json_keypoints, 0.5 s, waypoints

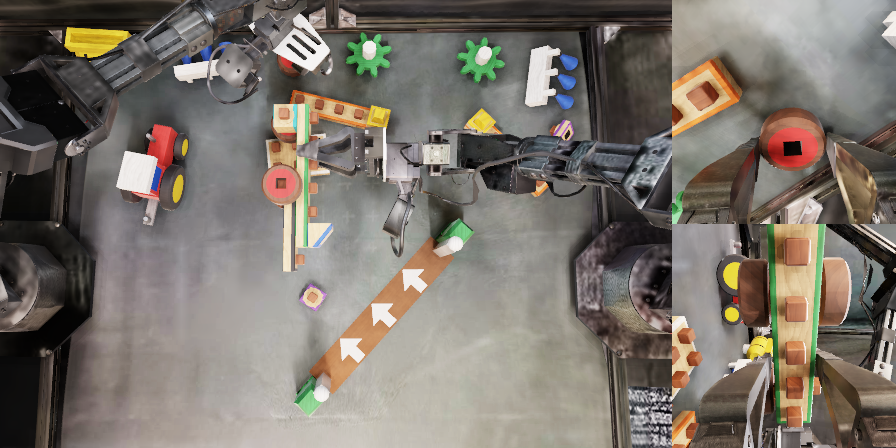R 180 35 135, 0 100 -7, -2 7 100, 31. L 369 65 15, 1 -1 -100, 65 76 0, 51. Camera -6 -8 861, 12 1 -99, 0 -100 -1
{"right": {"points": [179.1, -84.5, 144.1, 180.2, 33.4, 110.0, 179.0, 37.0, 160.9]}, "left": {"points": [368.1, 66.4, 135.2, 392.5, 92.1, 15.2, 346.3, 38.3, 15.3]}}

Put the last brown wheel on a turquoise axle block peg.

{"right": {"points": [175.2, -83.4, 136.1, 174.6, 35.3, 116.2, 174.8, 37.0, 136.1]}, "left": {"points": [347.2, 64.8, 199.3, 357.6, 73.9, 79.1, 341.7, 48.4, 79.6]}}
